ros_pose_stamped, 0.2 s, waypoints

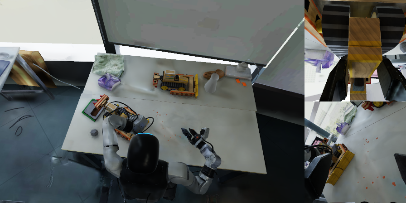R 260 -210 113, 78 61 -16, 31 -59 -74, 81. L 316 150 81, 36 61 -71, -87 49 -3, 31. Camera -153 -39 1107, 51 3 -86, 7 -100 0
right_pose: {position: {x: 0.2596, y: -0.2097, z: 0.1128}, orientation: {x: -0.759, y: 0.072, z: -0.468, w: 0.446}}
right_gripper: {position: 0.0811}
left_pose: {position: {x: 0.3162, y: 0.1504, z: 0.0807}, orientation: {x: -0.472, y: 0.794, z: 0.182, w: 0.337}}
left_gripper: {position: 0.0314}

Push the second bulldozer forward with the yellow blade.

right_pose: {position: {x: 0.2595, y: -0.2097, z: 0.1127}, orientation: {x: -0.759, y: 0.072, z: -0.468, w: 0.446}}
right_gripper: {position: 0.0821}
left_pose: {position: {x: 0.3187, y: 0.1626, z: 0.0807}, orientation: {x: -0.501, y: 0.776, z: 0.196, w: 0.329}}
left_gripper: {position: 0.0000}
